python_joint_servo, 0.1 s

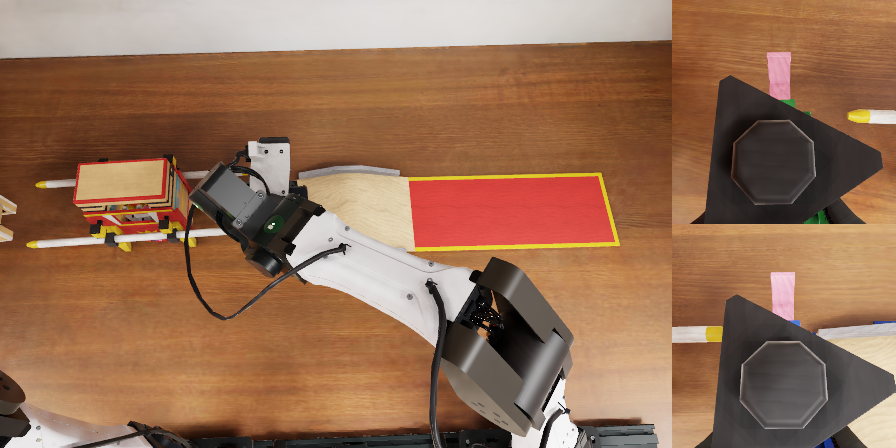R joints 53 121 94 -31 33 42, 383 113 130, 69 4 -72, 3 -100 -3, 30. L joints 51 106 81 -29 32 37, 357 564 159, 70 5 -71, 8 -100 1, 30. Camera 66 30 793, 36 -1 -93, -3 -100 0
right.servo_j([0.931, 2.107, 1.641, -0.536, 0.568, 0.738])
right.gripper.move(0.030)
left.servo_j([0.896, 1.856, 1.411, -0.514, 0.554, 0.650])
left.gripper.move(0.030)

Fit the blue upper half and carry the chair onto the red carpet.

right.servo_j([0.943, 2.132, 1.630, -0.519, 0.609, 0.737])
right.gripper.move(0.000)
left.servo_j([0.875, 1.862, 1.272, -0.362, 0.564, 0.663])
left.gripper.move(0.000)
